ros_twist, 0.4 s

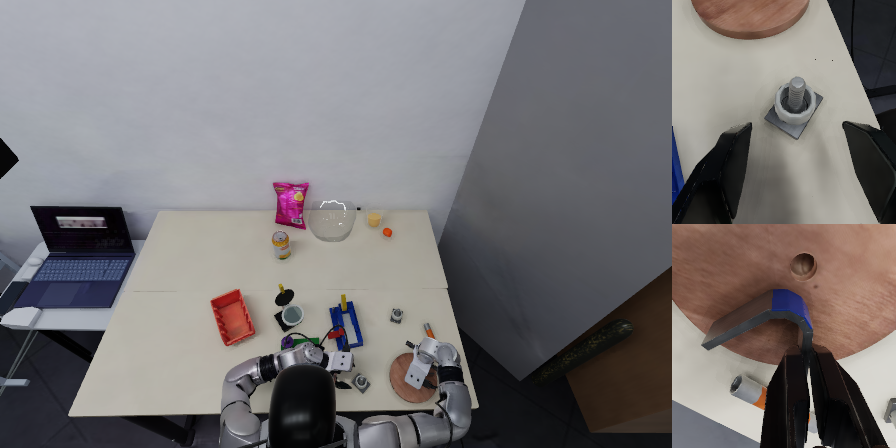R 241 -323 29, 14 -8 -99, 53 85 0, 5. L 195 -103 53, -17 -74 -65, -98 21 1, 58. Camera -107 -39 1089, 65 -2 -76, -2 -100 2

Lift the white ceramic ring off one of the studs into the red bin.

right_twist: {linear: {x: -0.002, y: -0.001, z: -0.002}, angular: {x: 0.00, y: 0.01, z: 0.00}}
right_gripper: {position: 0.000}
left_twist: {linear: {x: -0.012, y: -0.039, z: -0.039}, angular: {x: -0.02, y: 0.01, z: -0.11}}
left_gripper: {position: 0.058}
